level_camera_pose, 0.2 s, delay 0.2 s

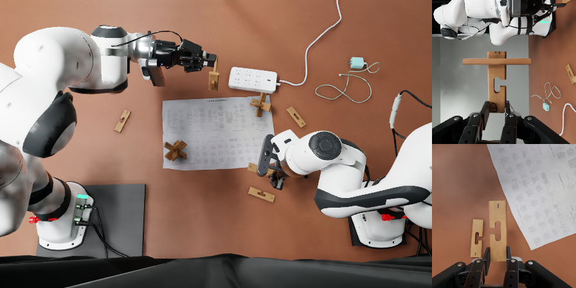R 199 992 246, -16 99 6, 27 -1 96, 27. L -3 790 540, 99 0 -16, 0 100 1, 27. Camera 1102, 1 94 33, 100 -1 0
R550748312484599506527499596027 L499698385599500484500600501027

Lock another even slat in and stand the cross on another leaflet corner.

R549747313486599504526500596000 L499698385599500484500600501000
